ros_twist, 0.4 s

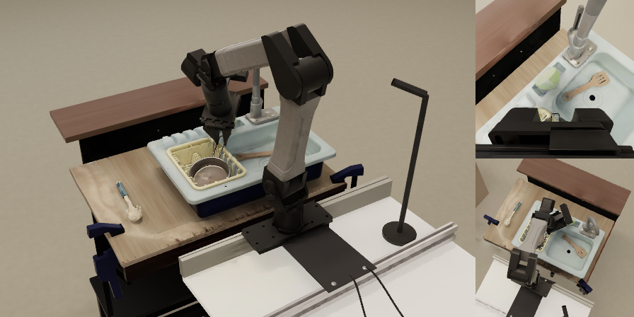R 279 14 102, 36 -34 -87, -72 -70 -2, 17. Camera -832 593 911, 72 -40 -57, -49 -87 0

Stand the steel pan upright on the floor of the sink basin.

twist: {linear: {x: -0.001, y: 0.003, z: 0.057}, angular: {x: 0.04, y: 0.04, z: -0.06}}
gripper: {position: 0.000}
